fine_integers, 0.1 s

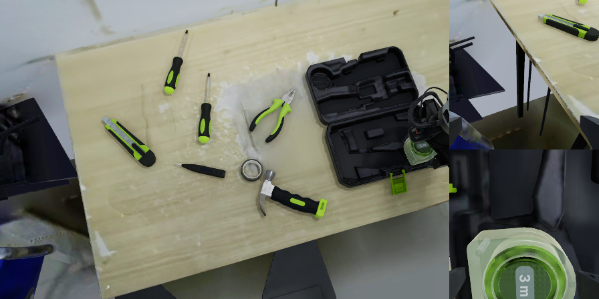R 348 -501 45, -1 -1 -100, 100 -3 -1, 74. L 251 397 151, 74 -33 -58, -39 -92 2, 80. Camera 162 16 962, 30 -8 -95, -25 -97 0
34768,-50058,4541,-22501,-21832,227,7423,25144,39712,15146,25791,-5083,13159,7960

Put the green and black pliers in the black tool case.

35643,-49105,8300,-22287,-22126,-9,7336,25144,39712,15146,25791,-5083,13159,7960
